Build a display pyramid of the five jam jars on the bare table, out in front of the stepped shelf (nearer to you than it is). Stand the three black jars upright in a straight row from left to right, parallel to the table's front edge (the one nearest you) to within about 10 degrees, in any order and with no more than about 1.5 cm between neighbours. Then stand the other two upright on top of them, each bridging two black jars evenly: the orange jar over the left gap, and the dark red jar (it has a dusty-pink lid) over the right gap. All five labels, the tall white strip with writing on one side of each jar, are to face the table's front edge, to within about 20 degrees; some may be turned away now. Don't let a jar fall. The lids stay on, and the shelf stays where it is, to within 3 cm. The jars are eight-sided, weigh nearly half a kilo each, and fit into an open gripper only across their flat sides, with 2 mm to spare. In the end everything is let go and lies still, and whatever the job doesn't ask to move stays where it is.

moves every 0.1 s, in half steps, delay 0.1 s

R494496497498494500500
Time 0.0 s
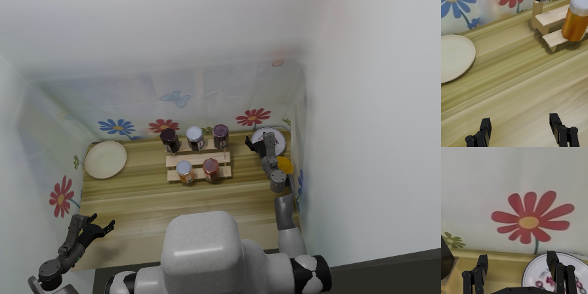C563 R532765404475527593597500526072e561758263 L381764311524556579596501470072e416739199

R490492495498490500500
R481480492498478498500
R471474485494468497500
R462462480493456493500
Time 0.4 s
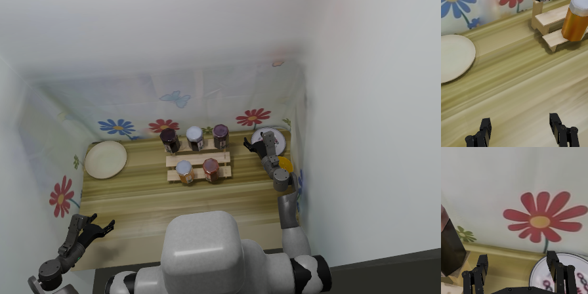C563 R528764402464530588593500537072e565757266 L381764311524556579596501470072e416739199

R450454477493446493500
R448450476493442491500
R450454475493440489500
R460460482495450489500
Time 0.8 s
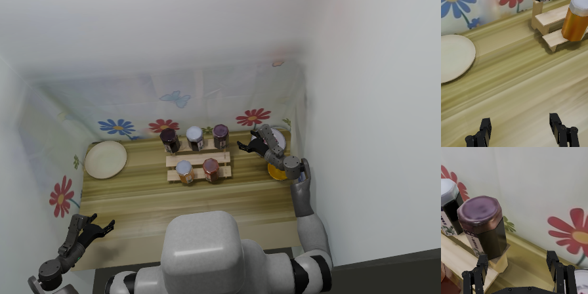C563 R515755395431538561567501575072e579749278 L381764311524556579596501470072e416739199

R469466489497462492500
R479478492498476496500
R488484497500484496500
R494494497500492498500
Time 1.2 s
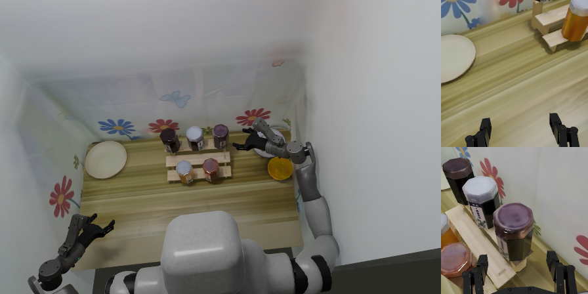C563 R511750393422542546550500586072e585742287 L381764311524556579596501470072e416739199

R498496502
hold
hold
R487522509
R476544518
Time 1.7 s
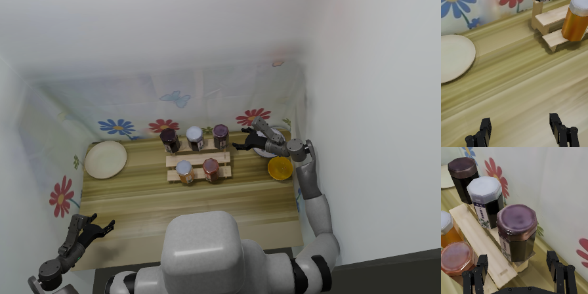C563 R510750393422542545550499587072e585742289 L381764311524556579596501470072e416739199

R459564524
R450572531498502500500
R453556527
R459534522
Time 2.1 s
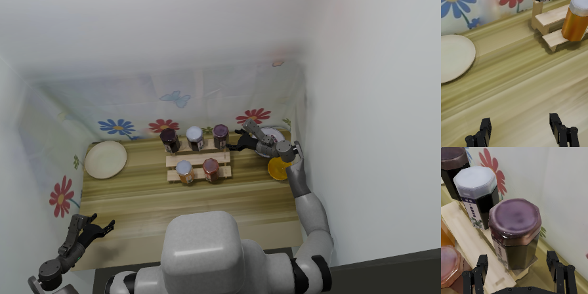C563 R503762398422543546550499586072e579744292 L381764311524556579596501470072e416739199

R468514521
R470508519
R472504519
R470504517
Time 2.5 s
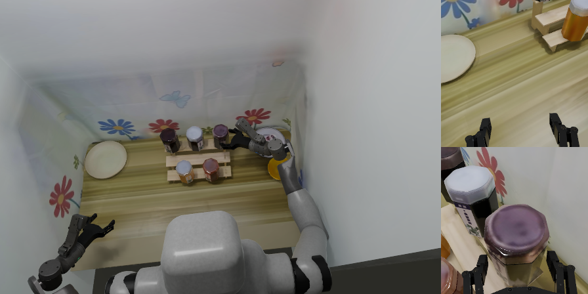C563 R496766402422543546550500586072e573745296 L381764311524556579596501470072e416739199

R477504512
R483502510
R491500505502500500460
R496498502502500500460
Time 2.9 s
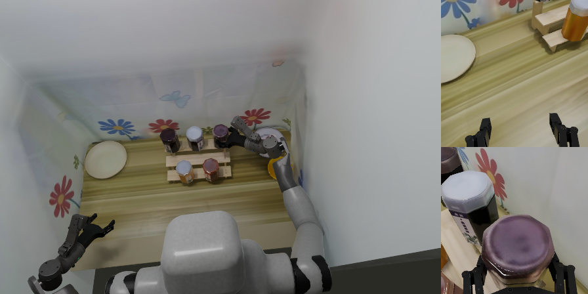C563 R492767404422543546550500586071e570744298 L381764311524556579596501470072e416739199

R500500500500500500460
R500500500500500500460
R500500500500500500460
hold
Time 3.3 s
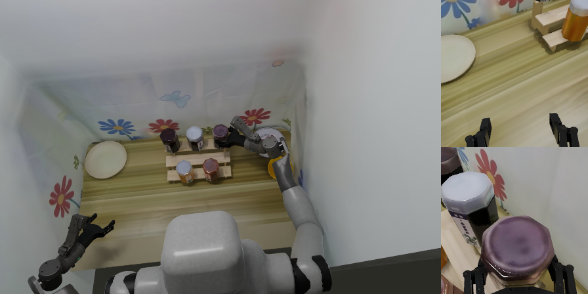C563 R492767404422543546550499586070e570744298 L381764311524556579596501470072e416739199

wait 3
R506496497
R515494492
R539486478
R555478470500502502490
R577466458502504502490
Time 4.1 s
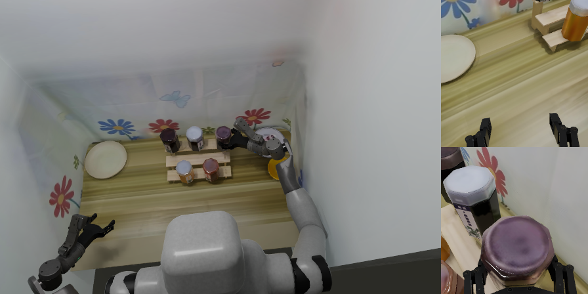C563 R497766401422544546551500586070e574744295 L381764311524556579596501470072e416739199

R588458447502504500490
R587464441502504500490
R575472437502504500490
R536498427502504500490
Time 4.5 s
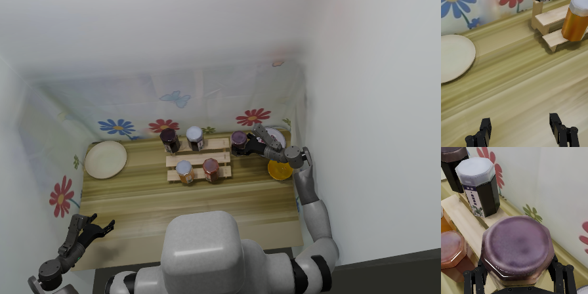C563 R515760389424543548554500584070e586745280 L381764311524556579596501470072e416739199

R503518418
R468538402500502502490
R454546399
R445552394500502502490
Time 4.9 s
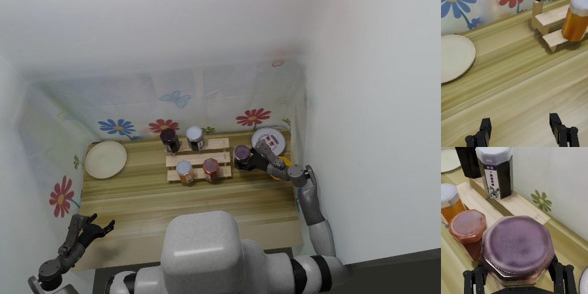C563 R512767372426543551556499583070e588746263 L381764311524556579596501470072e416739199

R447554394500504502490
R443554389
R443554389500502504490
R443552393500504504490
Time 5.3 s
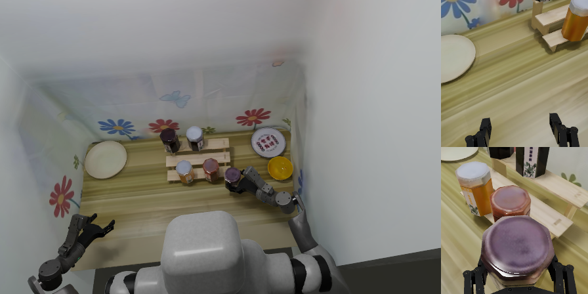C563 R504777354428543554559498581070e585747246 L381764311524556579596501470072e416739199

R445552396
R439550427498502504490
R438552459
R442544500500502502490
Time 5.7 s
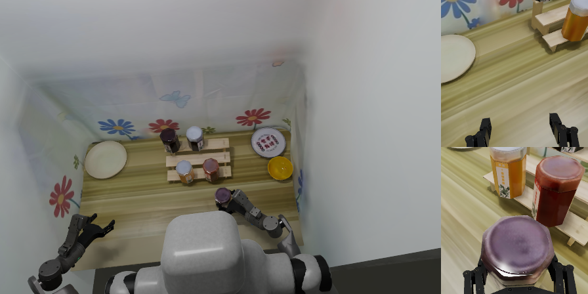C563 R493789338429544555561499579070e581746233 L381764311524556579596501470072e416739199

R447536525
R462518532504502502490
R473508523
R485498512
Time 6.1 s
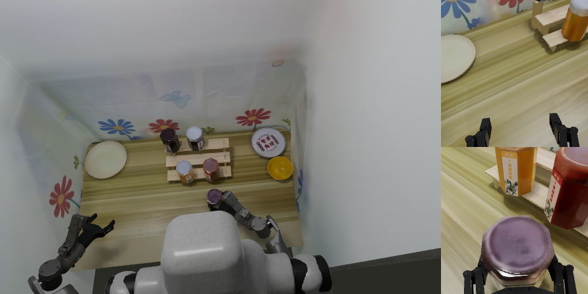C563 R485797340429544556562500579070e574750236 L380764311524556579596501470072e416739199

R491492505
R496490504
R496492504
R496492504
R496490504
